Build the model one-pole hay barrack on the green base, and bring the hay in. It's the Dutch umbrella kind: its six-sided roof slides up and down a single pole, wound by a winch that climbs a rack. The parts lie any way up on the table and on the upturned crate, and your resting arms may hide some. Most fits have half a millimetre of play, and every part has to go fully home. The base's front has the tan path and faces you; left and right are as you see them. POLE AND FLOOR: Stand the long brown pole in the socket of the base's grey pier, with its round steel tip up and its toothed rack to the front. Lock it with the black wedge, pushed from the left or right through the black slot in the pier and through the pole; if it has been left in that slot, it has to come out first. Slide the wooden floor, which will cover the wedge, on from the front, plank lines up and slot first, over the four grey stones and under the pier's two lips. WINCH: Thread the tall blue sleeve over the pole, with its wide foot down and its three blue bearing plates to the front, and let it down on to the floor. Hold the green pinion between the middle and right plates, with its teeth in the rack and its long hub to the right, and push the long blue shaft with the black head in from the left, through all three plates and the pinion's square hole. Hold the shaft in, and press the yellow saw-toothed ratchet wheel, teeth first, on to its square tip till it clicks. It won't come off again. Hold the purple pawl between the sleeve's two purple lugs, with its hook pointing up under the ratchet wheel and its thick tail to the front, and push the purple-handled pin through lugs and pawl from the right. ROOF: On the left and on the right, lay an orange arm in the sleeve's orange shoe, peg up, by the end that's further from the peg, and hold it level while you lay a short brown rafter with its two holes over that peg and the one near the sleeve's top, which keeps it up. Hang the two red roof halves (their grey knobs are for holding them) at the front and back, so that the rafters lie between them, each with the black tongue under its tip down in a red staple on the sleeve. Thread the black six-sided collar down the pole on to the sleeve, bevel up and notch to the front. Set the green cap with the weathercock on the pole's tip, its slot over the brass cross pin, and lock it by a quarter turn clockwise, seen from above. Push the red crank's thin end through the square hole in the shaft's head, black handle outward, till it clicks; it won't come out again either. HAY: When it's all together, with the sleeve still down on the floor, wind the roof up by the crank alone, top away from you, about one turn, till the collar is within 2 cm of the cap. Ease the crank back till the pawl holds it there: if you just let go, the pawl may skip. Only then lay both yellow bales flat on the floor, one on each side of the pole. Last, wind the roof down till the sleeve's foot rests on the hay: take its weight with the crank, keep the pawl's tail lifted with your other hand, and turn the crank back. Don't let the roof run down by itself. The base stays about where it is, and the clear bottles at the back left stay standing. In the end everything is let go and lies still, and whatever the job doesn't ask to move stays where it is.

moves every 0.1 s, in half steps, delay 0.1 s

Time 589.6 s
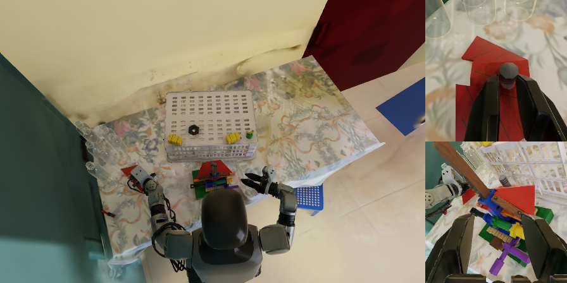C564 R531746328413522544548559565040e564741268 L411777344436550559568502573015e453742274

L500490500
L498496499
L498496499
L496496499
L498496499
L496496499
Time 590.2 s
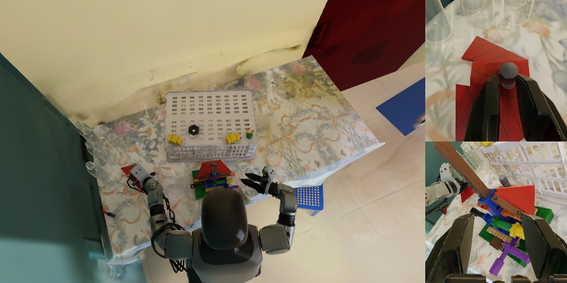C564 R531746328413522544548559565040e564741268 L411776344436550559568502573015e453741274

L498496499
hold
hold
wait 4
L498498499501502503490e497500495
L497494497505508506490e494500486
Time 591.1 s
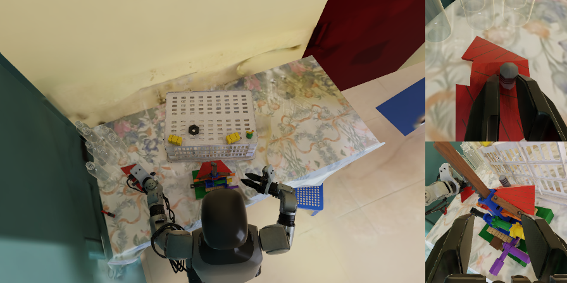C564 R531746328413522544548559565040e564741268 L411776344436550558568501573015e452741272

L500484494510516509490e489502469
L508474494515528513490e484500455
L518464495518538516490e482498444
L537456495519548519490e480492435
L562452490519560519490e479486426
